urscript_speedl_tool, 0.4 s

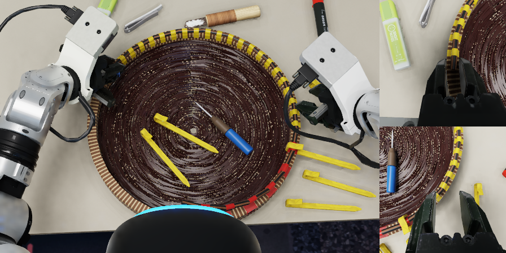R 165 783 344, -47 75 47, 72 1 69, 27. L -122 817 418, 45 67 59, 80 -1 -59, 14. Camera 864, -1 93 36, 100 1 0

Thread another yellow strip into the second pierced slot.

speedl(in_tool([-0.059, 0.071, -0.006, 0.01, -0.05, 0.02]), a=5) # right
rq_move(168) # right
speedl(in_tool([0.000, 0.000, 0.000, 0.00, 0.00, 0.00]), a=5) # left
rq_move(255) # left
